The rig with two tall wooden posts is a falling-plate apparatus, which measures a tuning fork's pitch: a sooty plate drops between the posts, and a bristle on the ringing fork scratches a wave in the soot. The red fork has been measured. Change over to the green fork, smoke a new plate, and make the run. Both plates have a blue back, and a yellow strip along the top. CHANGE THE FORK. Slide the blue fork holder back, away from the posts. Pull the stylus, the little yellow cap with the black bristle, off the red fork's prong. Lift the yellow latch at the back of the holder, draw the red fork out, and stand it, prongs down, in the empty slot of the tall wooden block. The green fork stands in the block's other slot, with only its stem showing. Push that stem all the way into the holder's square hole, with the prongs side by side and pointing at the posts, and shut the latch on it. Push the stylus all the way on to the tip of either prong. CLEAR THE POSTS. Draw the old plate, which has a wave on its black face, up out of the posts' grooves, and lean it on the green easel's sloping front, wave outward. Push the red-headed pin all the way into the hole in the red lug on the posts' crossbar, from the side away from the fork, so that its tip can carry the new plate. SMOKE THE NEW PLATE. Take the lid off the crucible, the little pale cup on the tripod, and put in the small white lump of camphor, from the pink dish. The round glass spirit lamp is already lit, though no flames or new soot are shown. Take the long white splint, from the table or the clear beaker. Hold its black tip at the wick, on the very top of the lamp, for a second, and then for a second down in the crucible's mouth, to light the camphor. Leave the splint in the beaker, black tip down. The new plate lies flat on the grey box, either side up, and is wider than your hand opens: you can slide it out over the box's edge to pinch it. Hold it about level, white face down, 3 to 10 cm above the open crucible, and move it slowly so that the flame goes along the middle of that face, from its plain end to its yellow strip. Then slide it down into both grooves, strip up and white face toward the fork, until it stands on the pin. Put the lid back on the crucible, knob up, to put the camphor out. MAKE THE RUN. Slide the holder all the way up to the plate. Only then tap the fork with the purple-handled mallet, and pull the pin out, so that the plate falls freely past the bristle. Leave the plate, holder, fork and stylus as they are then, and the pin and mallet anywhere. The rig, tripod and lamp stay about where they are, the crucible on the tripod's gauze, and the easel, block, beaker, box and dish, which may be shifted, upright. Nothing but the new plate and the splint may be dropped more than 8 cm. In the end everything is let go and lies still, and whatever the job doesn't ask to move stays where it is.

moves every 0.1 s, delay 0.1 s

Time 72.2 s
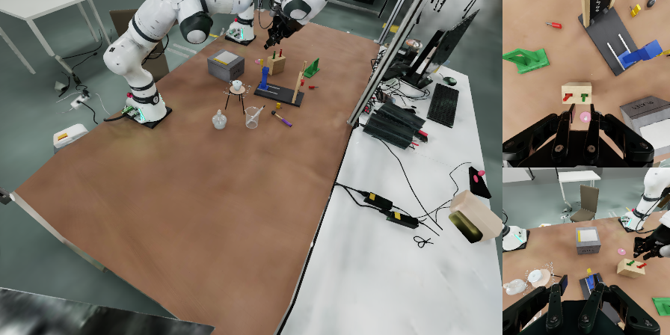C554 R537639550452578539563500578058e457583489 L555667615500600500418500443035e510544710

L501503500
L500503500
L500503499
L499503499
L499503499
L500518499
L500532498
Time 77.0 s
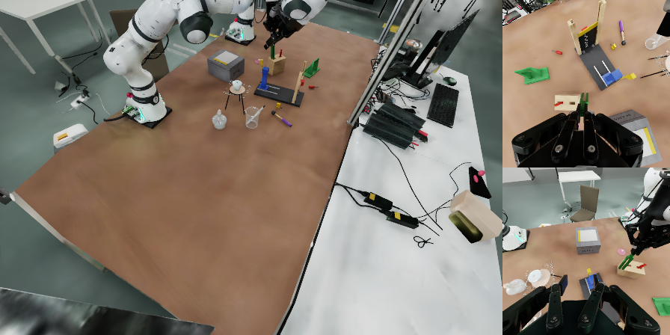C554 R537639550452578539563500578058e457583490 L545649596518597481422502437010e498544714

L485485478490495487490
L486485477490494486490
L489484475489494485490
L493485478490494486490
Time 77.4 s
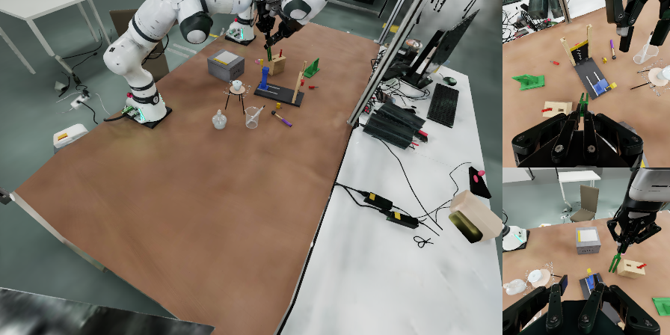C554 R537639550452578539563500578058e457583490 L537647585529591470425502434010e494545713

L491484476489494486490
L492483473488493485490
L495483475490493485490
L495482472489492484490
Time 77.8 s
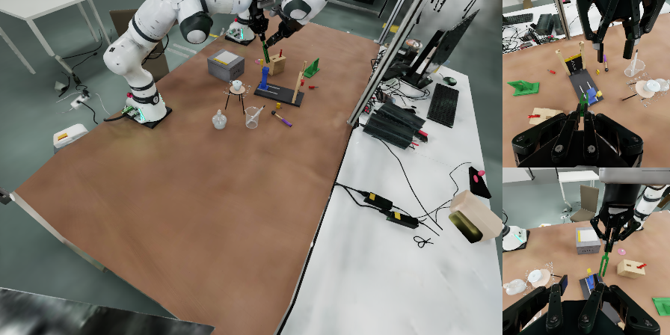C554 R537639550452578539563500578058e457583490 L531645577537584461428500431010e489546710

L497481471489492483490
L499481472489493483490
L504484480493494485490
L505485481493495486490
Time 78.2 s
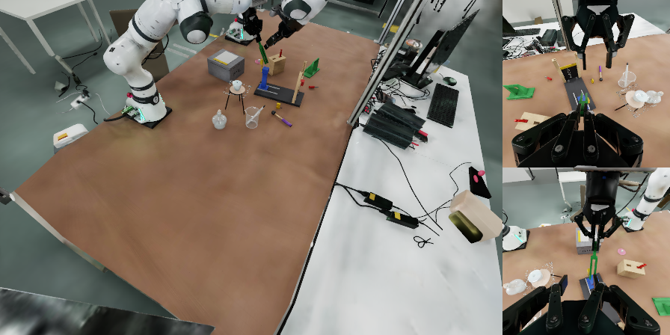C554 R537639550452578539563500578058e457583490 L525643569546576454431498428010e479550707

L507486483494494487490
L508487483494495488490
L509488485495495489490
L509489486495495490490
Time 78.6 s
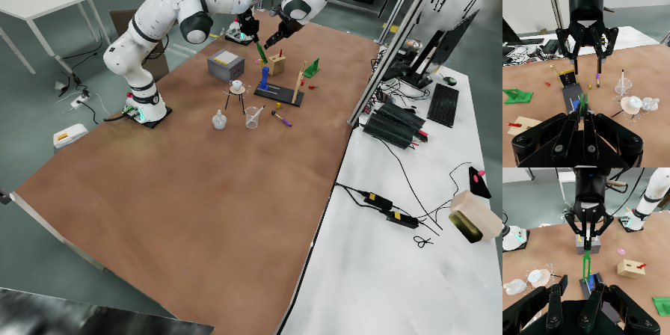C554 R537639550452578539563500578058e457583490 L522641565551570451432498427010e471554705

L510489488496495491490
L509490488496495491490
L509490488496495492490
L509491488496496492490
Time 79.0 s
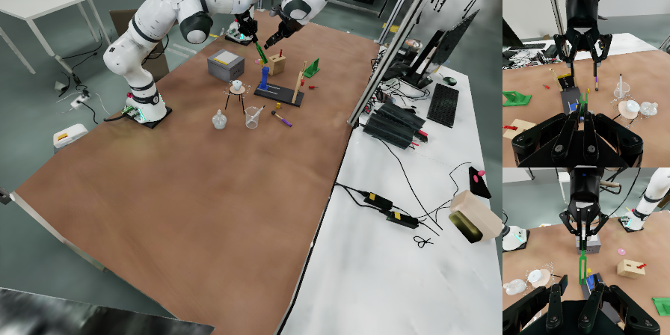C554 R537639550452578539563500578058e457583490 L521640562554566449433497426010e467557704

L510492491497496492490
L512493493498496493490
L513493495499496494490
L513493496499496495490
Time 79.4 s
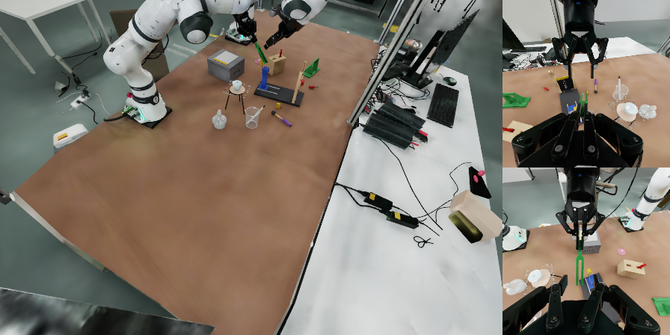C554 R537639550452578539563500578058e457583490 L521639561556565448433498425010e465559703

L513494496499496495490
L513494496499496495490
L511495497499497496490
L507497498500498496490
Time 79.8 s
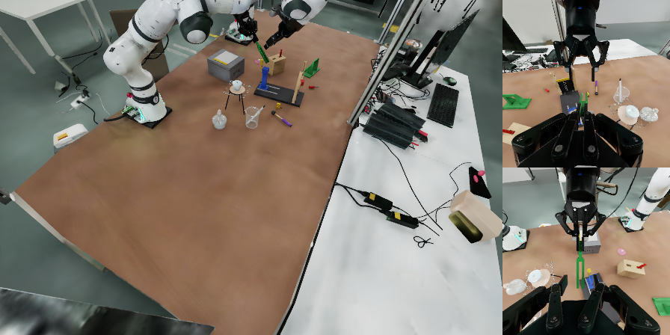C554 R537639550452578539563500578058e457583490 L523638560558563448435498424010e463560702

L503499500501499497490
hold
hold
hold
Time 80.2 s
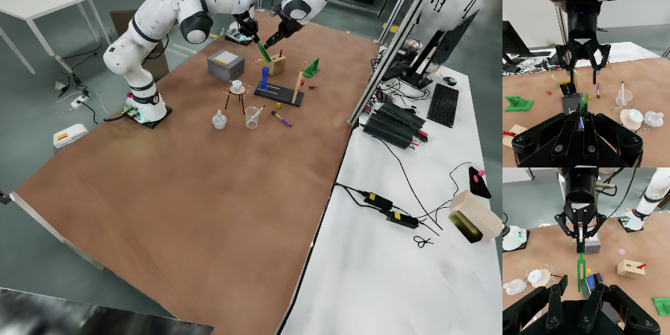C554 R537639550452578539563500578058e457583490 L524638560561561449436500423010e460563701

hold
hold
hold
R495509504500499499500
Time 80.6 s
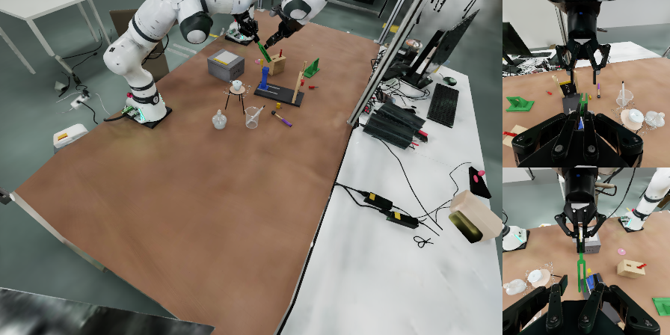C554 R537639550452578539563500578058e457583489 L524638560561561449436501423010e460563701

R491517507
R488522509499499499500
R487521507
R487518504 L498501501
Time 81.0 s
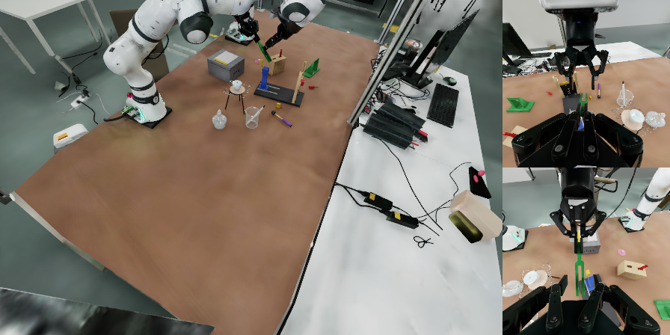C554 R536644554451578539562500578058e457583489 L524637560561561449436501423010e460563701

R487513501498499497500 L498501501
R488510498498499497500 L498501501
R488507497498499497500 L498501501
R488507496498499497500 L498501501
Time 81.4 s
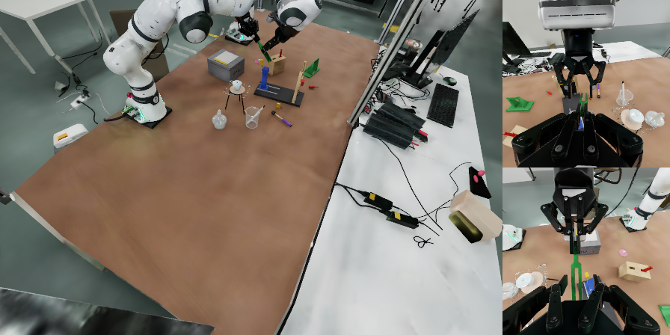C554 R534647555451578539562500578058e456581489 L524637560560562449436500424010e461562701

R490506496 L499501501
R490507496
R490507496
R491505496
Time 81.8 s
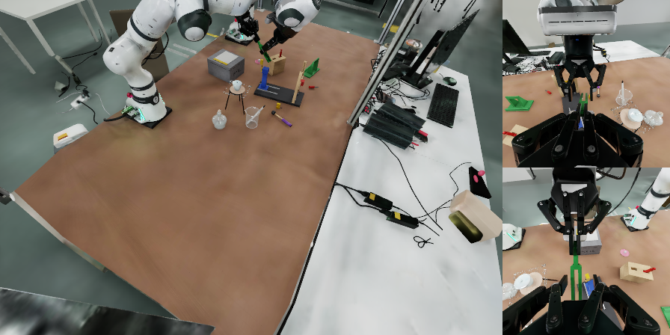C554 R533649556451578538562500579058e455580489 L524638560560562449435500424010e462562701

R492503495
R493501494
R494500494
R493500494
